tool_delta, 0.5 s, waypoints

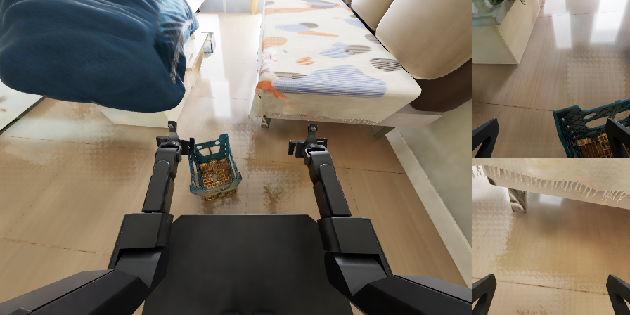R 296 518 385, 10 53 84, 99 -14 -3, 99. L -262 508 395, -13 53 84, 99 16 5, 99. Base. Camera 809, -1 86 51, 100 1 0

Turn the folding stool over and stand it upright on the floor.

R500500500500500500500 L474510468501489490456
